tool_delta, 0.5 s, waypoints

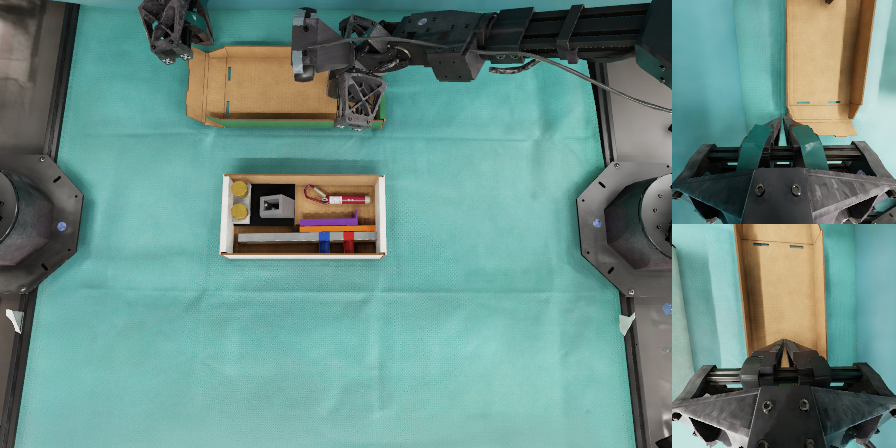R 8 667 349, -43 89 17, 5 -16 99, 0. L -185 644 424, 37 93 0, 2 -1 -100, 0. Camera 684, 2 98 20, 100 -2 0

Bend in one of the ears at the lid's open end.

R486489507502496499500 L506522514501501501500
